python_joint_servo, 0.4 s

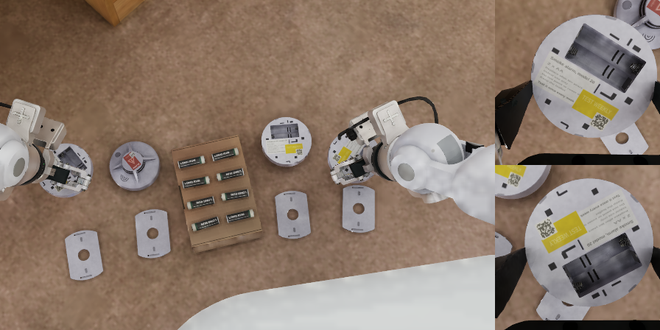R joints -24 42 -49 85 80 -31 25, 426 -215 75, 32 11 -94, 31 -95 -1, 96. L joints 0 -38 72 -76 -80 36 -3, 476 306 104, 17 -11 -98, -49 -87 1, 96. Camera 102 37 1192, 30 -5 -95, -16 -99 0
right.servo_j([-0.425, 0.741, -0.848, 1.491, 1.398, -0.535, 0.435])
right.gripper.move(0.096)
left.servo_j([-0.009, -0.661, 1.257, -1.322, -1.388, 0.626, -0.044])
left.gripper.move(0.096)

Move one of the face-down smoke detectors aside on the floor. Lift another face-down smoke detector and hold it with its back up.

right.servo_j([-0.350, 0.660, -1.018, 1.552, 1.171, -0.521, 0.203])
right.gripper.move(0.055)
left.servo_j([-0.044, -0.626, 1.284, -1.430, -1.514, 0.611, -0.156])
left.gripper.move(0.055)
